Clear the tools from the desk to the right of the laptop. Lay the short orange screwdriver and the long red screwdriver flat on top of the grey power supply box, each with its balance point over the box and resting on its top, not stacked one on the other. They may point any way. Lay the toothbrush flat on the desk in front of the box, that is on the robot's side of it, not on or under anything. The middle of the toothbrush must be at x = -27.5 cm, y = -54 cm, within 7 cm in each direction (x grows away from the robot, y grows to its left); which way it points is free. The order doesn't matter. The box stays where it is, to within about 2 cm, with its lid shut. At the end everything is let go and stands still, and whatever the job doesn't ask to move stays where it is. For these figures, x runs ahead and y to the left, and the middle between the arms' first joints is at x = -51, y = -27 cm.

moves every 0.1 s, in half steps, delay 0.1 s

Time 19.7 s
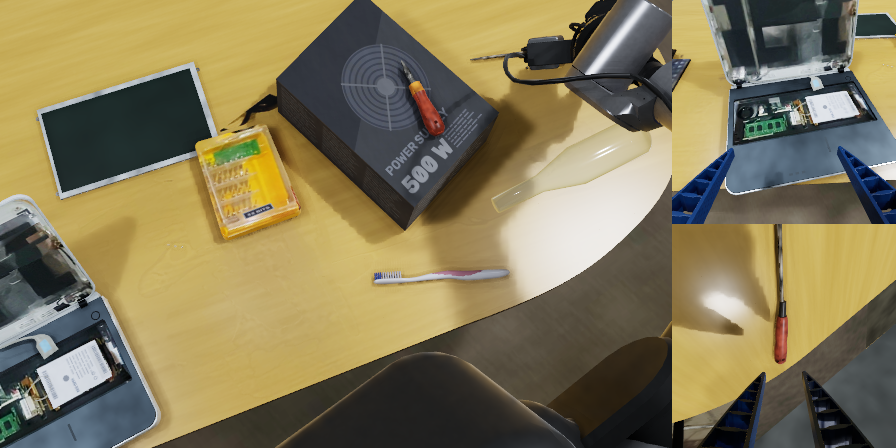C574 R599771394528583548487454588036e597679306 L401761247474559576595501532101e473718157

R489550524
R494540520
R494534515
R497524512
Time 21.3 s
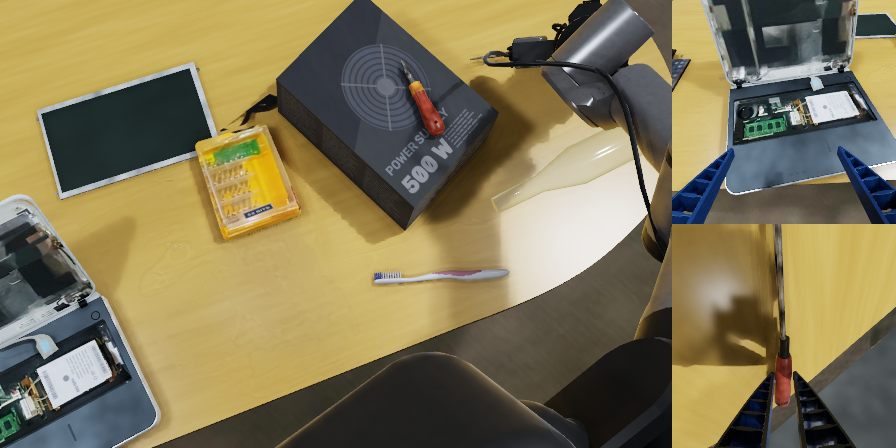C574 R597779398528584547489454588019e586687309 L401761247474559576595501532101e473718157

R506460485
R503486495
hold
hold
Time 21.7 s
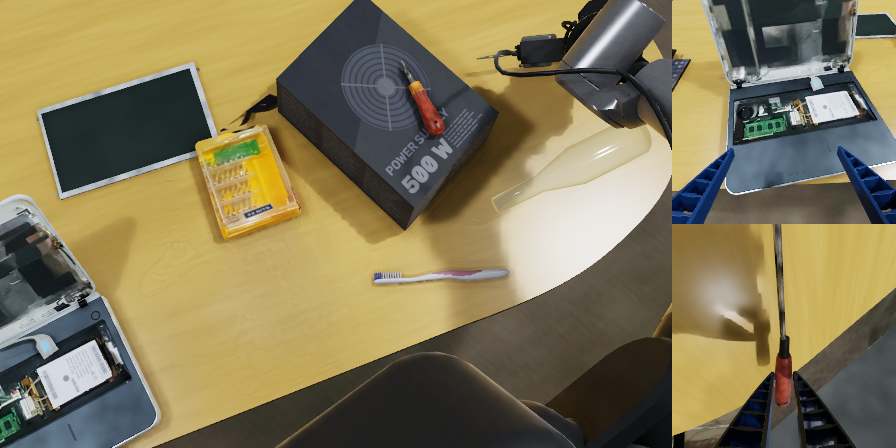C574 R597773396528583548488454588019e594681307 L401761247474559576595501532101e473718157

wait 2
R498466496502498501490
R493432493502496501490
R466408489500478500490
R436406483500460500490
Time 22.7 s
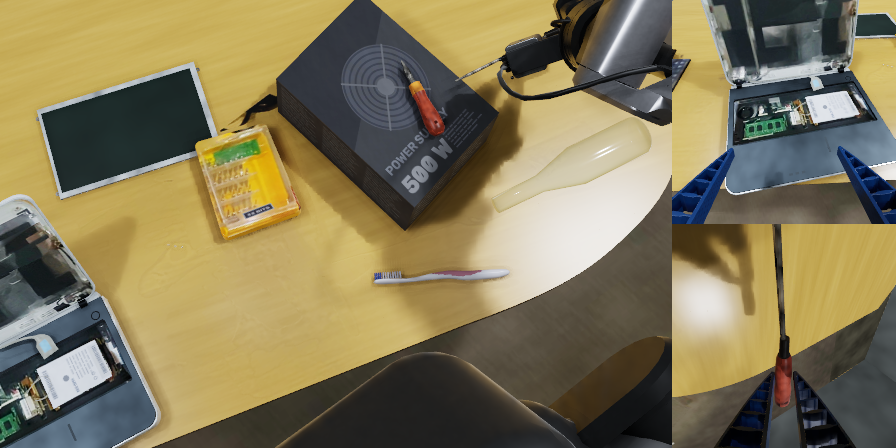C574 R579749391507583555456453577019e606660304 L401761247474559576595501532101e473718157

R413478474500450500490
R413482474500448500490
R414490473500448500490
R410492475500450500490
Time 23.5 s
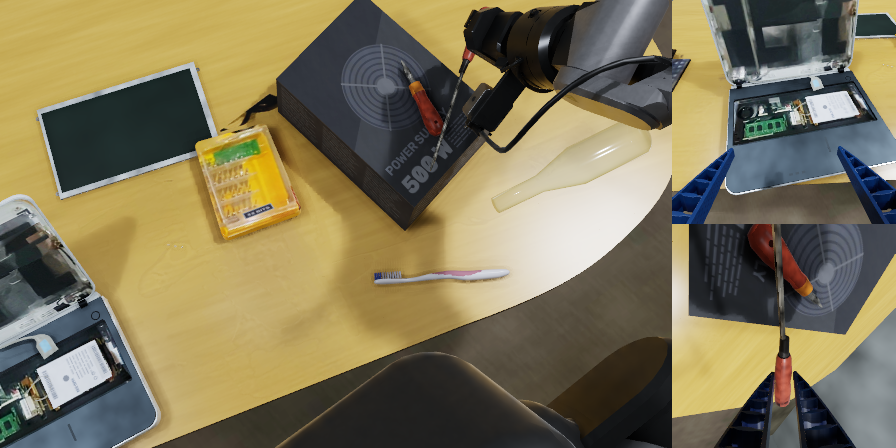C574 R542744380469584545415455526018e605656305 L401761247474559576595501532101e473718157

R410508479501452503490e481552514
R411512478499454502490e473560515
R418516482499458504490
R424516484499460504490
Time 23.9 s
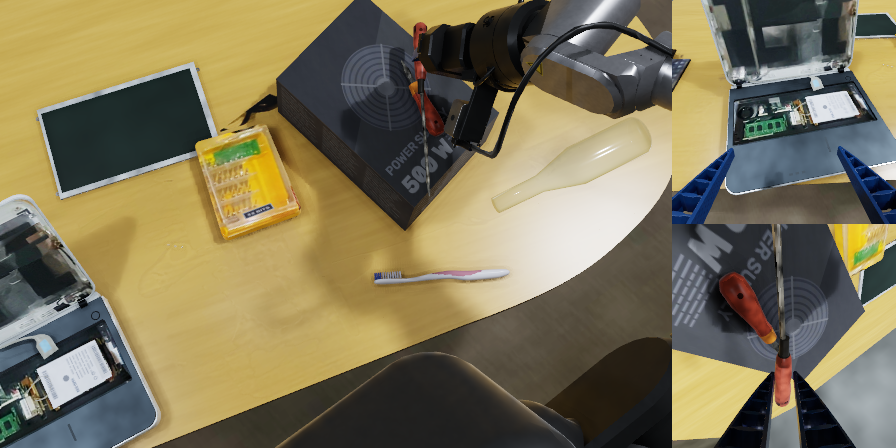C574 R525747375455584531411455493018e600665308 L401761247474559576595501532101e473718157

R434520486498468503490
R439522490499472502490
R454530493501480503490
R467536492499486502490
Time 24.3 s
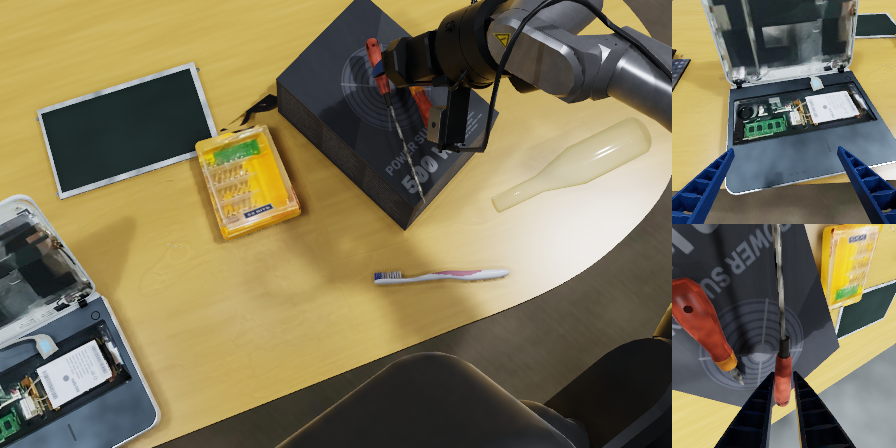C574 R513751373448584519415454473018e593674311 L401761247474559576595501532101e473718157

R485534494497494501490
R491526499
R497514501500500500515
R497506498500500500515
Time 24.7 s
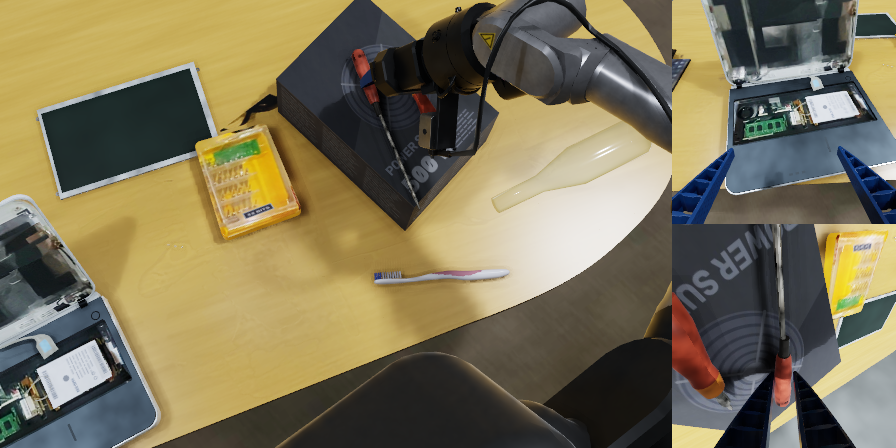C574 R510757372447584516417454470019e589678311 L401761247474559576595501532101e473718157

R498502499502500501513
hold
hold
hold
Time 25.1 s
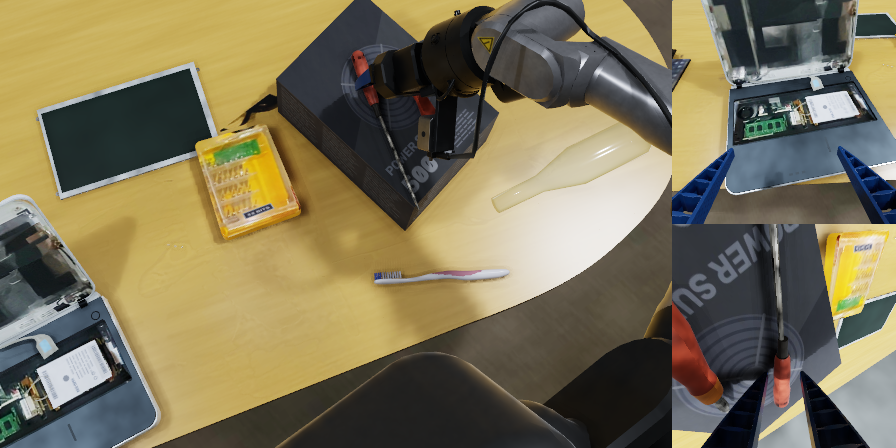C574 R510757372447583517417453469032e590678311 L401761247474559576595501532101e473718157

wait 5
R511478502
R521456505
R531428504
R536416498
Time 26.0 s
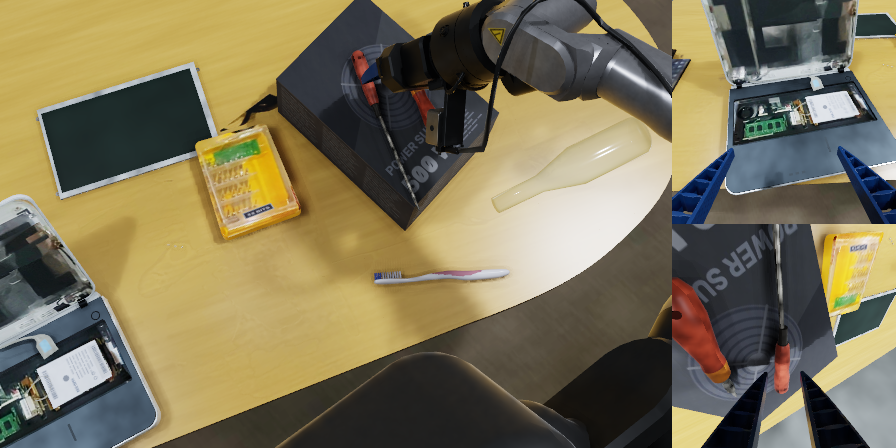C574 R513751372447583517417453469032e592675311 L401761247474559576595501532101e473718157

R534418492
R532426485
R523444484
R516458487
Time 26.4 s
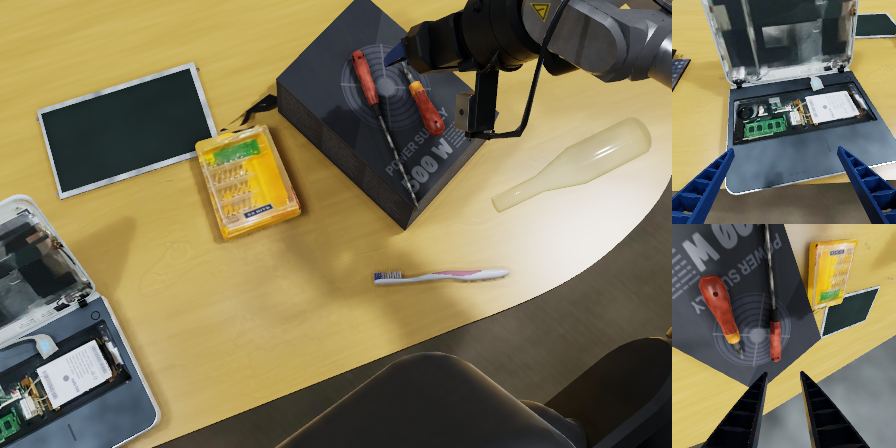C574 R519737370447583517417453469032e599664309 L401761247474559576595501532101e473718157

R508480491
R504492498
hold
R497496501e500510500
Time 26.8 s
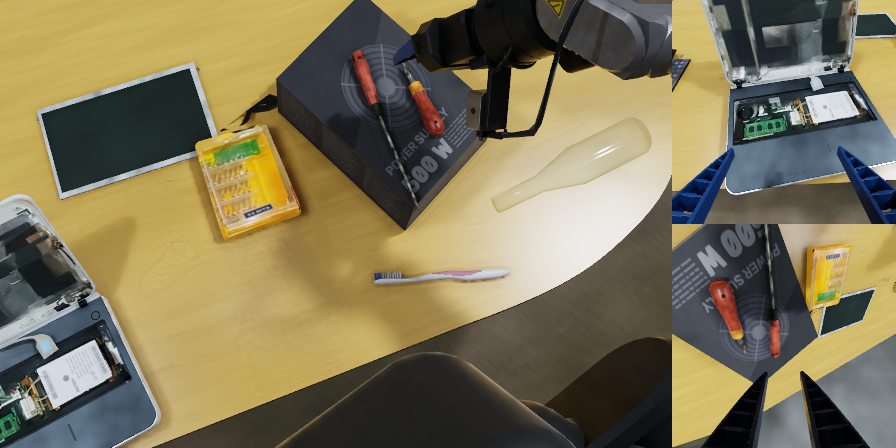C574 R521733368447583517417454469032e602660307 L401761247474559576595501532101e473718157

R497496501e500510500
R494498498
R497500498
hold
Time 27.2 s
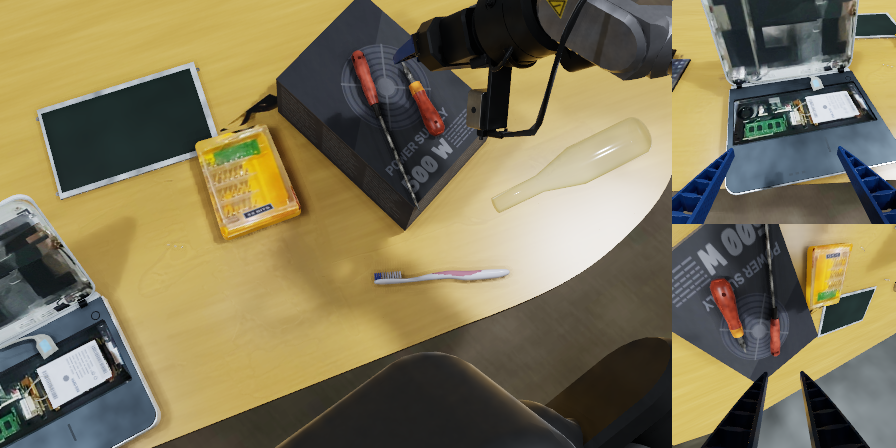C574 R521732369447583517417454469032e602661307 L401761247474559576595501532101e473718157

hold
hold
hold
hold
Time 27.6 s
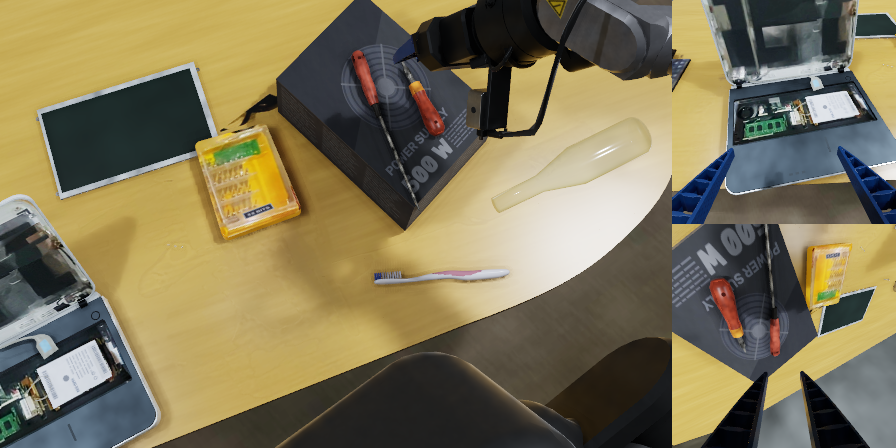C574 R521732369447583517417454469032e602661307 L401761247474559576595501532101e473718157

hold
hold
hold
hold
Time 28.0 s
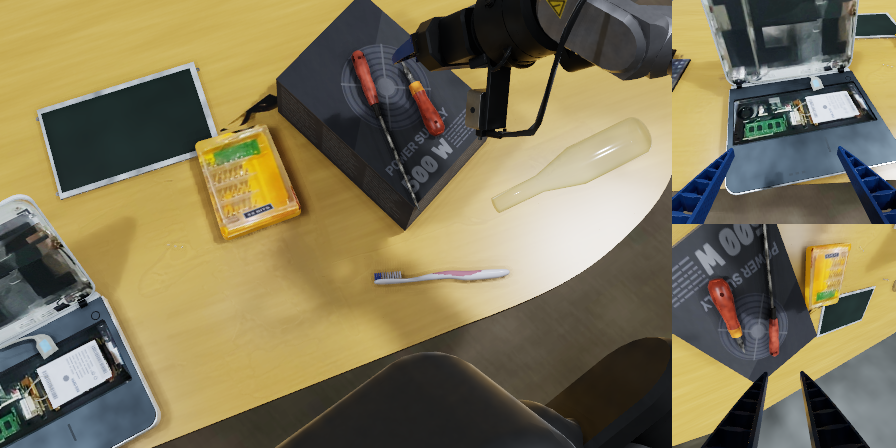C574 R521732368447583517417454469032e602661307 L401761247474559576595501532101e473718157

hold
hold
hold
hold
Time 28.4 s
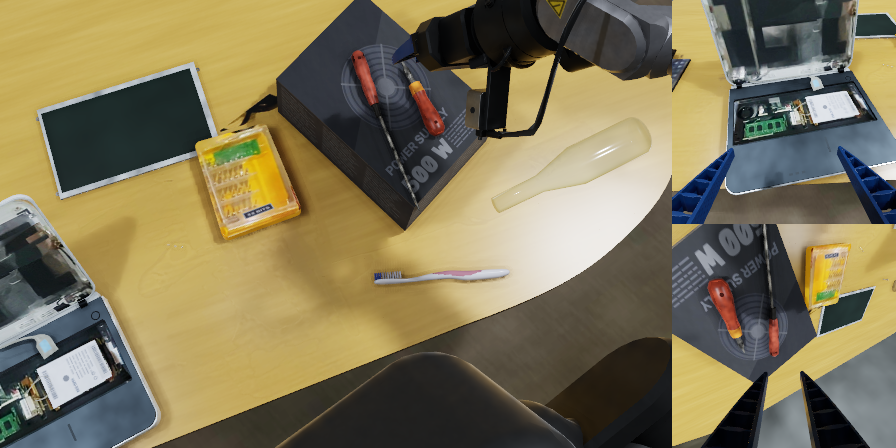C574 R521732368447583517417453469032e602661307 L401761247474559576595501532101e473718157

done
